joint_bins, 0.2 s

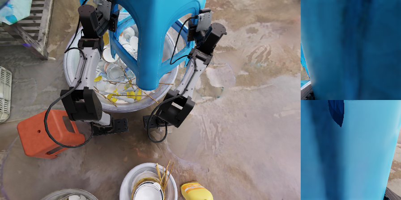R joints -37 78 67 1 -37 -15, 400 -332 603, 99 -1 -15, 1 -99 13, 44. L joints -6 89 77 2 22 10, 487 36 603, 86 -48 -17, -50 -86 -10, 44. Camera -105 -18 1129, 27 -10 -96, -14 -99 6

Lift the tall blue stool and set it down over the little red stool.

161 125 127 132 140 131 13 161 107 113 125 141 130 7
